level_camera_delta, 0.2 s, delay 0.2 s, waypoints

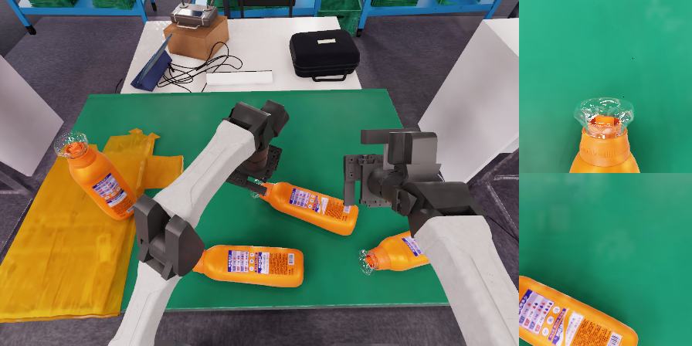R 222 533 322, -5 72 70, 100 1 5, 74. L 20 610 410, -5 97 24, 37 -21 91, 74. Camera 727, -1 81 58, 100 1 0

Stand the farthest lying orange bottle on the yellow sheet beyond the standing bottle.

R508489501504504497499 L497550509498501500500
